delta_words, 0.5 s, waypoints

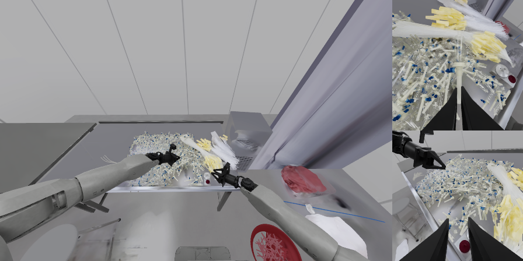R 120 702 357, -80 26 53, 59 26 76, 27. L -129 704 471, 64 61 46, 68 -19 -71, 5. Base. Camera 877, 0 67 74, 100 0 0

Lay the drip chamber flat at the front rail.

R right 7 up 31 away 10 tipaway 14 ccw 20 tipleft 14 open 1 L right 67 up 3 near 55 tipaway 16 cw 20 tipright 24 close 5 B500500500
